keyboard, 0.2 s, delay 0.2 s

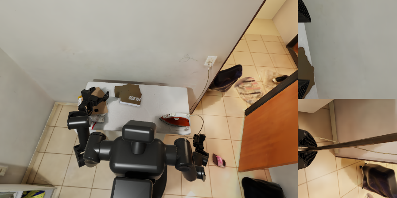R 501 1513 460, 16 64 75, 98 0 -21, 6. L -331 1010 664, 34 27 90, 94 -2 -34, 105. Camera 1221, 2 87 50, 100 -2 0

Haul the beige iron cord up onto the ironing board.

R> d8 r23 s9 i1 q2 x6
